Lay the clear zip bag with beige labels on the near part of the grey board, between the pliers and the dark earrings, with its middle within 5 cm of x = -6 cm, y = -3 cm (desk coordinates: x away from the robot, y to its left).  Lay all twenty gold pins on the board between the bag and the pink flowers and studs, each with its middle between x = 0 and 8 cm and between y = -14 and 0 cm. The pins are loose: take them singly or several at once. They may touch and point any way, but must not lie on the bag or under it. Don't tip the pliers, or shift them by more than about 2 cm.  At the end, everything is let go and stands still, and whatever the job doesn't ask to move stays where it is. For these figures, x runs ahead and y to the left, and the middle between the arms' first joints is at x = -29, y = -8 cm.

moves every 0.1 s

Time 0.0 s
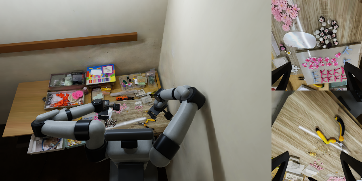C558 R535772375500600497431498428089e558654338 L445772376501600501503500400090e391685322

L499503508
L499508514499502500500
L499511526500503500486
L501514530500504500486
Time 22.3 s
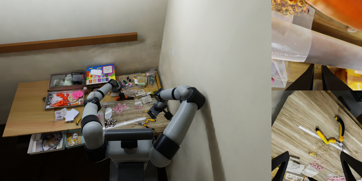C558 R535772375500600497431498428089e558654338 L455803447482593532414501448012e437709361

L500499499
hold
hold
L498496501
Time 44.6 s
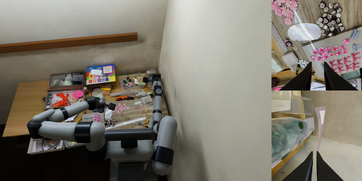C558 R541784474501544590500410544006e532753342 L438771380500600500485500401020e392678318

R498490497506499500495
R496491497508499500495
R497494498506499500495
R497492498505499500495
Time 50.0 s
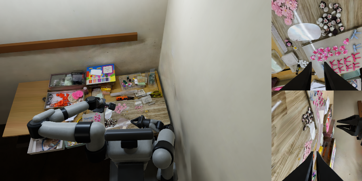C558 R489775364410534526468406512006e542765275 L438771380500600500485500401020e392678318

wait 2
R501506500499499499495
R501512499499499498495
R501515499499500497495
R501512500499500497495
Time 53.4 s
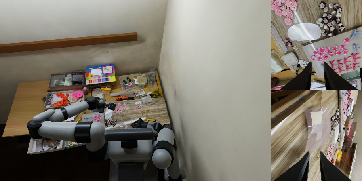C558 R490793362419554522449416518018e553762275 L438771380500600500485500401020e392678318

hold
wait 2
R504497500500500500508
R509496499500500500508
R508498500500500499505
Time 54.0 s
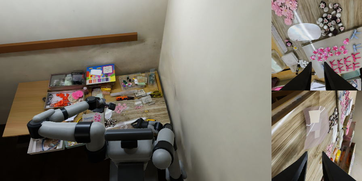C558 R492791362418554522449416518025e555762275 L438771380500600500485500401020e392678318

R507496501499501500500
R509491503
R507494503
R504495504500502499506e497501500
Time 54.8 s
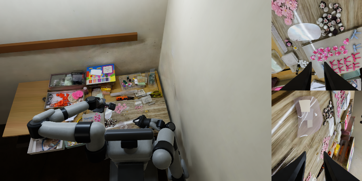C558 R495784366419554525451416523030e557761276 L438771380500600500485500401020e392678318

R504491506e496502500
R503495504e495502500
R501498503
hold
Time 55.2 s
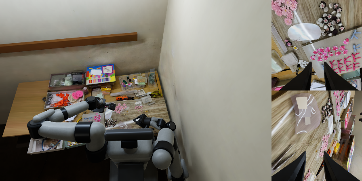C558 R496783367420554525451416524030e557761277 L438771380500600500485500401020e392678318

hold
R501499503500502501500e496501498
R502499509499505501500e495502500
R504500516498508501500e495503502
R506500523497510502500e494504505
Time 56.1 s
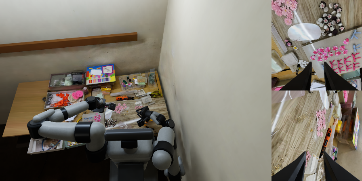C558 R501782386427553543467417545030e552764281 L438771380500600500485500401020e392678318

R516501543492521505500e488507515
R518501544490522506500e488506516
R519501542489522508500e487506518
R520502541489521509500e487506520
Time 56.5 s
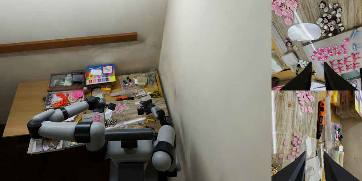C558 R508782403437554556492424564030e548767287 L438771380500600500485500401020e392678318

R518503538488521509500e486505520
R517504535487521509500e486504521
R515504531487520510500e485504521
R513506528487519511500e486503521
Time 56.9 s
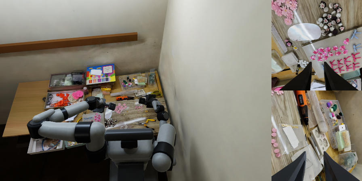C558 R515784417447558562523439576030e542768296 L438771380500600500485500401020e392678318

R510506524487518511500e486502521
R506505520487517511500e486501520
R503504517487515511500e487500520
R500505514488513511500e488499519
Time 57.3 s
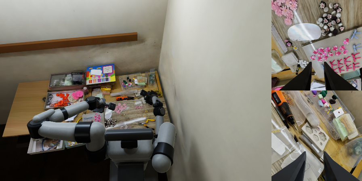C558 R517787424452562563546457578030e538769302 L438771380500600500485500401020e392678318

R499504512489512510500e488499518
R496504509489511509500e489498516
R495502507490509508500e490498515
R495501505492507507500e492498512
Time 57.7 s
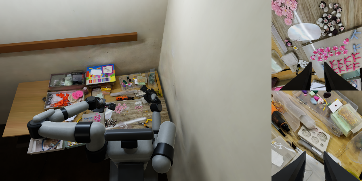C558 R516788428454566559564478574030e533768309 L438771380500600500485500401020e392678318

R496501504494506506500e493498509
R495502502495504505500e495499507
R497501501497502503500e496499504
R498501501e498500502
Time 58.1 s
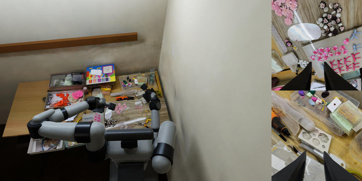C558 R515788428453567558568485572030e532767312 L438771380500600500485500401020e392678318

hold
hold
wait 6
R504500504500503500500e499499504
R514502516499510501500e496497514
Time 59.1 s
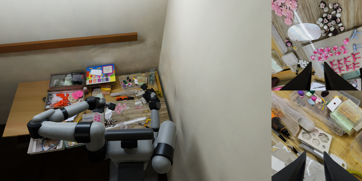C558 R515790430454567558570487570030e531767314 L438771380500600500485500401020e392678318

R526504532497519501500e493492528
R535504542495526502500e490487540
R536502544494529503500e487481548
R530502538491530503500e484475550
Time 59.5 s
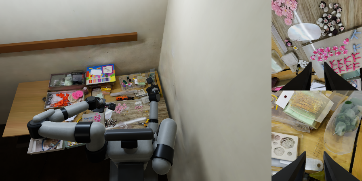C558 R529794444477573564591494540030e526761328 L438771380500600500485500401020e392678318

R519502529487529502500e482469550
R505499520486525502500e481465547
R493495511485519501500e482465540
R486494502485514500500e484467532
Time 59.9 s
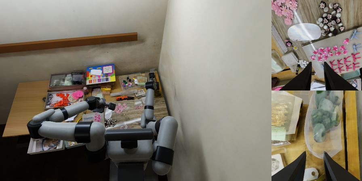C558 R531796450496586550600500508030e519749345 L438771380500600500485500401020e392678318

R484493498488509500500e487474523
R489493499493505500500e491484513
R497497500498502500500e497493505
hold
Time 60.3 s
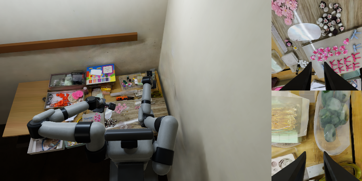C558 R527794449499590543600500502030e516742351 L438771380500600500485500401020e392678318

R502502499
R502502499
R502502499
R502502499
R502502499
R501501499
hold
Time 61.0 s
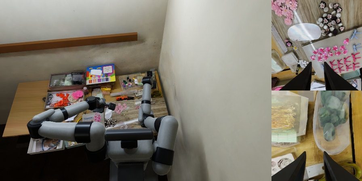C558 R527794449499591543600500502030e516742351 L438771380500600500485500401020e392678318

hold
hold
R501503498498501499500
R502505497496501499500
R501507497496501500500
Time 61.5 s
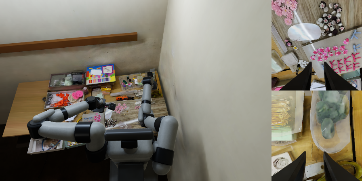C558 R528797448501592540600499501030e516742351 L438771380500600500485500401020e392678318

R500503499497501500500
hold
R497501501
R498502502
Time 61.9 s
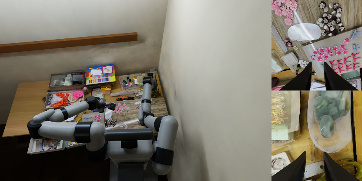C558 R528799447501593537600499499030e516741352 L438771380500600500485500401020e392678318

R498503501
R498502501
R498503502
R498505501
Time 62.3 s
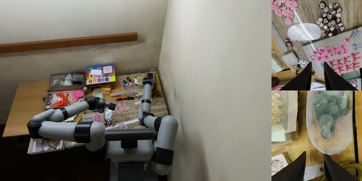C558 R529800447501593537600499499030e516741352 L438771380500600500485500401020e392678318

R498503501
R497501502
R497502502
R498502501
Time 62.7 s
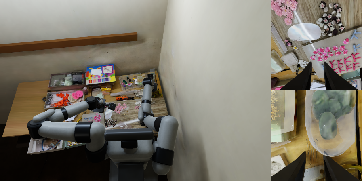C558 R529802447501593537600499499030e516741352 L438771380500600500485500401020e392678318

R497501502
R497500502
R497501501
R498501502
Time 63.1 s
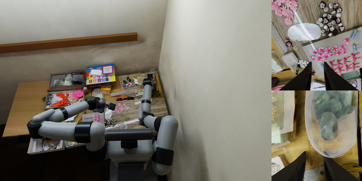C558 R529803447501593537600499499030e515740352 L438771380500600500485500401020e392678318

R498503501
R498503500
R498503500
R498505500
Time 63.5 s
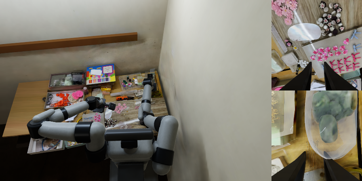C558 R529803448502592538600498499030e515740353 L438771380500600500485500401020e392678318

R498505499
R500500500500500500500
R500500500
R500502498
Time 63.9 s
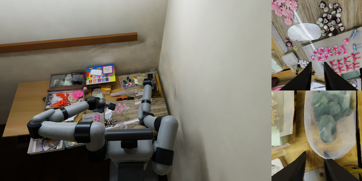C558 R529803448502592539600499499030e515740353 L438771380500600500485500401020e392678318

R499502499
R499502499
R499502499499499501500
R499504500
R498503500
R498502500
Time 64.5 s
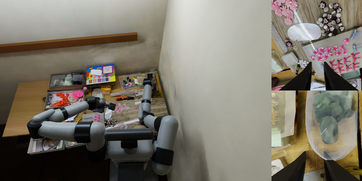C558 R528803448501592539600499500030e515740353 L438771380500600500485500401020e392678318

R498502499
R498503499
R498503499
R498503499
R498502499
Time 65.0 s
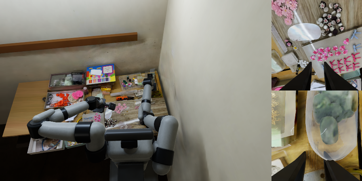C558 R528803448501592538600499500030e515740353 L438771380500600500485500401020e392678318

R498502498
R498502499
R499503498
R499502499
R499502499
R499502499
R499502499
R499503499
R499505499
R499505499
R499505498
R499505497
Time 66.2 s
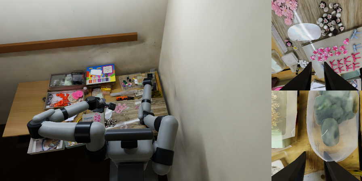C558 R528803449501592539600499500030e516739353 L438771380500600500485500401020e392678318

R500505497
R500505497
R499505497
R500505497
R500505497
R499505497
R500505497
R500505497
R500505497
R499505497
R499505497
R500504497
R499502497
R499502497498500500495
R500503497499500500495
R499502497499500500493
R500502497499500501493
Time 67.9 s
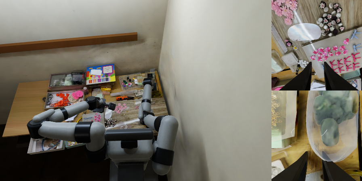C558 R528803449501592539600499500023e516739353 L438771380500600500485500401020e392678318

R500503497499500501493
R499503497499500500493
R498503498499500500493
R498503498499500501493
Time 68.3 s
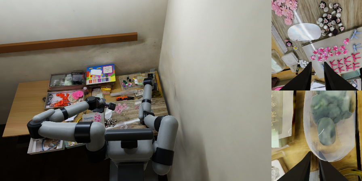C558 R529803449501592538600499500012e516740353 L438771380500600500485500401020e392678318

R499503498499500500495
R498502498
R498502498
R498503498
R498503498
R497499499
R497496500
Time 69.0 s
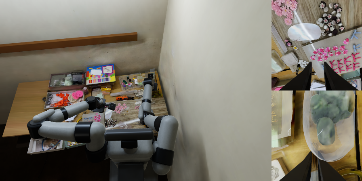C558 R529803449502592538600498500010e516740353 L438771380500600500485500401020e392678318

R498493500
R499489502
R498485501
R498480501
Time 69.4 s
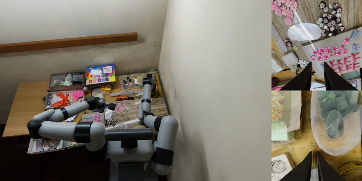C558 R527802446499594535600501500010e516740353 L438771380500600500485500401020e392678318

R499478502
R499480501
R502485502
R505486502504498498500
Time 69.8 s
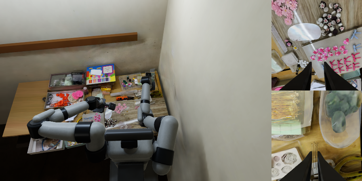C558 R524796445498593536600501501010e515742351 L438771380500600500485500401020e392678318

R506485502505496497500
R507483500507495495500
R507482499508494495500
R507483499508494495500
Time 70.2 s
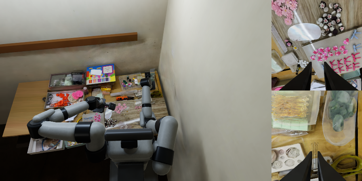C558 R524791444498590543600498510010e520748346 L438771380500600500485500401020e392678318

R508484499507495495500
R505481499508494495500
R504479500509493496500
R505484500507495496500
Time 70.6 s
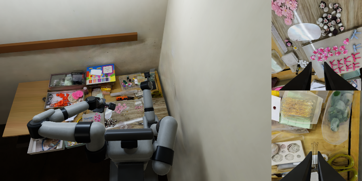C558 R524786442497586551598493517010e526753341 L438771380500600500485500401020e392678318

R505485500506495496500e506507491
R502481500508494496500e507507490
R502480502508495497500
R504485502506496496500
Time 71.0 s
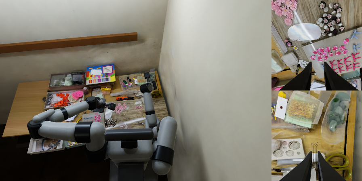C558 R525782441496583556597489523010e529756337 L438771380500600500485500401020e392678318

R503486502505496496500
R501487503504497498500
R502490504503499499500e498500500
R502492505e496500500
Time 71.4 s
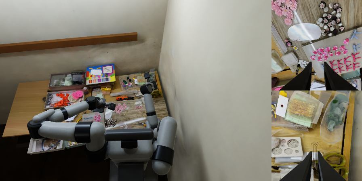C558 R525782440496582557596487526010e531757336 L438771380500600500485500401020e392678318

R501492505503500499500
R499490505503500499500
R501490505
R501492504
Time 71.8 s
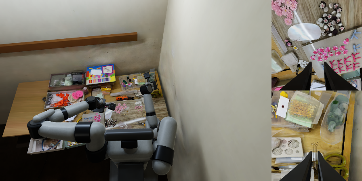C558 R525781440495582558596487526010e530757336 L438771380500600500485500401020e392678318

R501494503
R501495503
R502497502
R501497501
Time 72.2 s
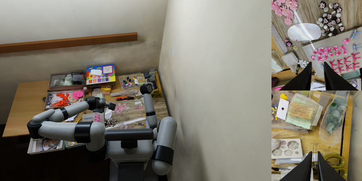C558 R525780441496581559596486526010e530757336 L438771380500600500485500401020e392678318

hold
hold
hold
hold
R499501498500499499500e502502497
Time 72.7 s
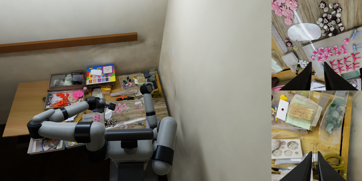C558 R525780441496580559596486526010e530757335 L438771380500600500485500401020e392678318

R494503491501495495500e506506490
R484508480502489492500e512512479
R475517466501485490500e517516467
R467525451499482489500e521517458
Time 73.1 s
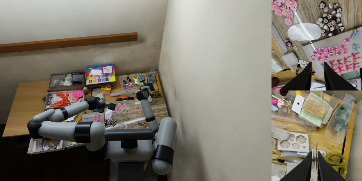C558 R519779435497578563590474536010e533760330 L438771380500600500485500401020e392678318

R458525441499478491500e523515453
R454525431498476493500e524512449
R455525425496477496500e523508449
R457521423495479499500e522503453
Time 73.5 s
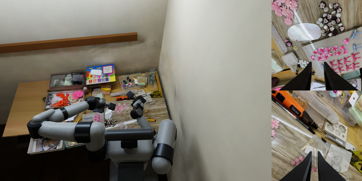C558 R498786406483578560568466565010e543765310 L438771380500600500485500401020e392678318

R465515430495483501500e519499459
R475510444495487502500e515498468
R486507464495492501500e509498480
R495505483497496500500e504499491
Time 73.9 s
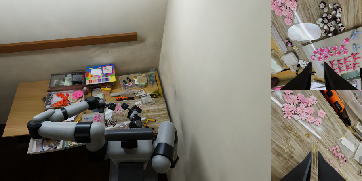C558 R490788389473580554558469575010e548764299 L438771380500600500485500401020e392678318

R498504494
R499504495
R499504496
R498504496
R498504496
R499504497
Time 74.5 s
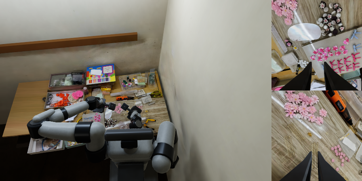C558 R490788387473580553557469576010e549764299 L438771380500600500485500401020e392678318

R499502498
R499502498
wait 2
R500503498498500501500
R500506497
